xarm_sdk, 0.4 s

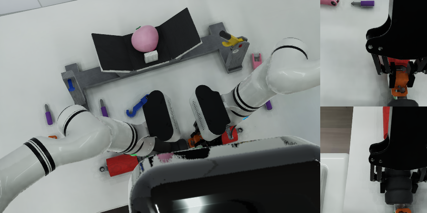R 257 -78 47, -2 39 -92, 100 6 0, 17. L 251 -20 26, 1 -50 -87, -100 -3 0, 42. Camera 16 71 922, 36 -9 -93, -24 -97 0
right.set_servo_cartesian([256.7, -78.2, 47.4, 179.8, -22.8, 93.8])
right.set_gripper_position(269)
left.set_servo_cartesian([250.6, -19.5, 26.4, 179.8, -30.0, -88.4])
left.set_gripper_position(647)

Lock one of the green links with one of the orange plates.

right.set_servo_cartesian([248.7, -79.2, 46.5, 179.9, -22.7, 93.7])
right.set_gripper_position(0)
left.set_servo_cartesian([250.6, -19.6, 26.4, 179.9, -30.1, -88.4])
left.set_gripper_position(0)
